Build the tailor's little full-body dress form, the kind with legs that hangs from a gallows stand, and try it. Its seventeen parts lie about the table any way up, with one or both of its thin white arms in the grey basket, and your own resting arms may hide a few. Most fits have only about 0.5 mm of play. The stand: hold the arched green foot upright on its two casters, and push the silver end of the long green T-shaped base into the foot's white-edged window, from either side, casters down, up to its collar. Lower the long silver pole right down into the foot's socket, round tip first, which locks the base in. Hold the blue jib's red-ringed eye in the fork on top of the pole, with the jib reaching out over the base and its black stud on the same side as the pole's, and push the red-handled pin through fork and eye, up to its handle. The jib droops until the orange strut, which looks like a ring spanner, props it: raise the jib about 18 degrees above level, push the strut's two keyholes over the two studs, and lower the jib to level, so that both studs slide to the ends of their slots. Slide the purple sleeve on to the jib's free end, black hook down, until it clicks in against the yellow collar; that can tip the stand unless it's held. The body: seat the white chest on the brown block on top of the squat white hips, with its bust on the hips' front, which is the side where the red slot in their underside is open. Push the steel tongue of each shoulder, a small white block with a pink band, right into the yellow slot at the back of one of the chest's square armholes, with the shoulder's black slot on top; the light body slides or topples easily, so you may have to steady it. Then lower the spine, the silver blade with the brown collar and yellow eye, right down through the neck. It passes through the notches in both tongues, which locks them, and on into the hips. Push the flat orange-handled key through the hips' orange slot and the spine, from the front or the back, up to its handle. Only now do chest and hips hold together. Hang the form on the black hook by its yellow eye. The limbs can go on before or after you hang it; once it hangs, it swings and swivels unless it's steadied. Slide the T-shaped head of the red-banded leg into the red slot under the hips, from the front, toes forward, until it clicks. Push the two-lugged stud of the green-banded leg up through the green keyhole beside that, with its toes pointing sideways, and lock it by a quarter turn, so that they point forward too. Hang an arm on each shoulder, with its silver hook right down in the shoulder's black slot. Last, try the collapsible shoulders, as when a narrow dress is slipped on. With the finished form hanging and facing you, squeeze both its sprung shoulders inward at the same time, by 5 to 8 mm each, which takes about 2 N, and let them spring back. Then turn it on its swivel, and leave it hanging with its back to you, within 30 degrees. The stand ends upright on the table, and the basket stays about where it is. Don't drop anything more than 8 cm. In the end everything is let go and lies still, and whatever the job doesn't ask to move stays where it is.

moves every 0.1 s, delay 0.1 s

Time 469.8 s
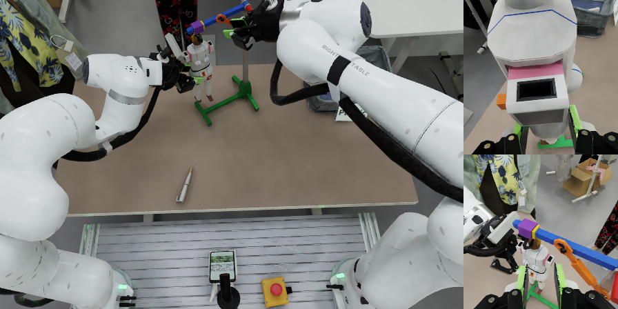C564 R500667422424546545549497587034e605639292 L475722430573554542549502413048e403642300

L502500495
L502500495
L502500496
L503501496
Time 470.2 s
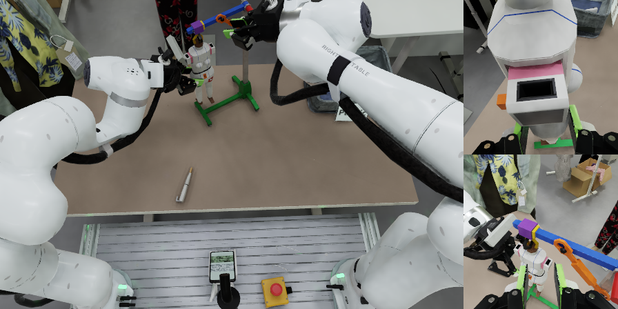C564 R500667422424546545549497587034e605639292 L476722428573554542549502413048e403642299

L502502498
L500504500
L499505501
L500506502
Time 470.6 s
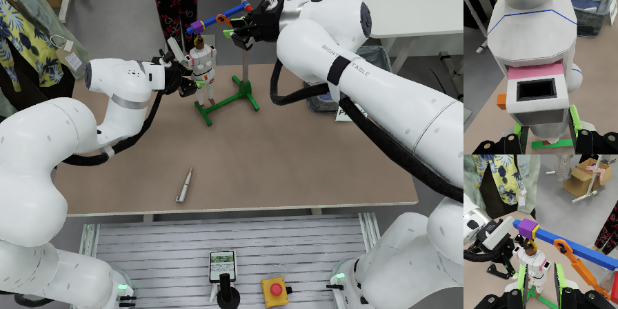C564 R500667422424546545549497587034e605639292 L477723427573554542549502413048e403642299

L500506502
L500505502
L500503502
hold
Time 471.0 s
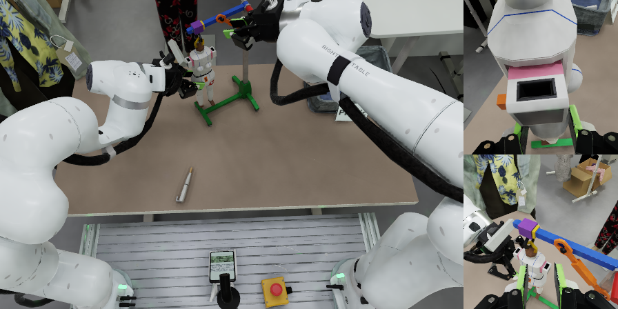C564 R500667422424546545549497587034e605639292 L476725428573554542549502413048e404642300

hold
hold
hold
hold
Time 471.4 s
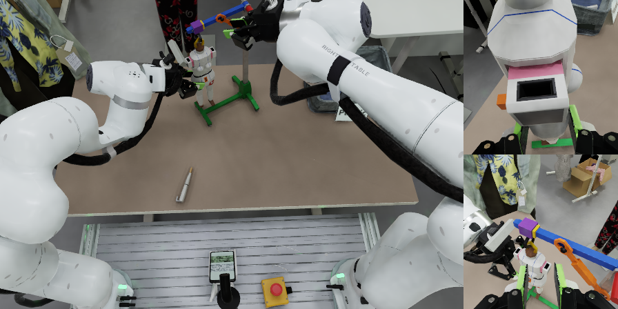C564 R500667422424546545549497587034e605639292 L476725428573553542549502413048e404642300

hold
hold
hold
L500500499499506500490
